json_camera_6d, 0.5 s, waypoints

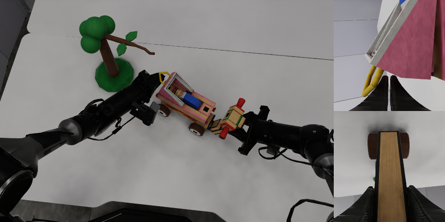R 186 41 766, -63 -13 76, -53 79 -31, 31. L -21 -92 759, 70 -53 48, -21 49 84, 0. Camera 870, 0 -35 -94
{"right": {"position": [0.186, 0.041, 0.766], "rotation": [0.567, 0.595, 0.569, -0.526, 0.793, -0.306], "gripper": 0.031}, "left": {"position": [-0.021, -0.092, 0.759], "rotation": [0.684, 0.691, -0.232, -0.211, 0.493, 0.844], "gripper": 0.000}}

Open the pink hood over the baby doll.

{"right": {"position": [0.186, 0.041, 0.766], "rotation": [0.566, 0.597, 0.568, -0.527, 0.792, -0.308], "gripper": 0.020}, "left": {"position": [0.009, -0.093, 0.713], "rotation": [0.690, 0.682, -0.241, -0.194, 0.495, 0.847], "gripper": 0.000}}
